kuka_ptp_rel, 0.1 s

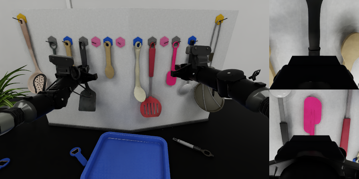R joints 4 100 -93 68 12 -70, 541 -229 385, 98 19 -10, -20 98 -3, 28. L joints -12 111 -93 -7 -19 6, 585 177 374, 97 -18 15, 18 98 0, 21. Camera 1 -12 549, 90 -4 -43, -5 -100 0

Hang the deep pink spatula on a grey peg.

R: PTP_REL {A1 -0.66, A2 0.44, A3 1.77, A4 -2.54, A5 3.61, A6 0.21}
R: GRIP(29.1)
L: PTP_REL {A1 -0.20, A2 -0.69, A3 1.14, A4 -0.40, A5 -0.55, A6 0.37}
L: GRIP(33.8)
